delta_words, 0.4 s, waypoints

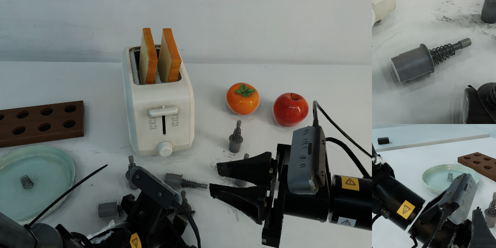R 57 333 251, -93 18 32, 33 -1 95, 30. L 3 480 293, 56 50 66, 76 0 -65, 26. Camera 507, 1 68 73, 100 -2 0

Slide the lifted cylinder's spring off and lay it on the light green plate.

R left 70 away 1 ccw 12 close 1 L left 62 up 97 near 33 tipnear 1 ccw 4 close 26
